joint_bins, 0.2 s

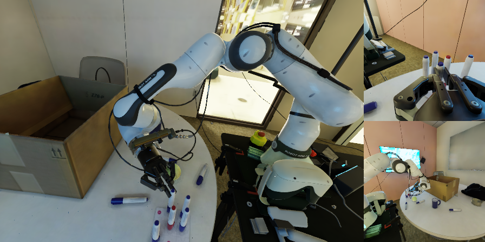R joints -7 59 16 -86 37 85 33, 456 257 114, -71 66 -24, 68 73 -1, 17. Camera 445 532 553, 4 -85 -53, -98 -13 14

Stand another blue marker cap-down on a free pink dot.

129 129 128 128 128 129 128 0
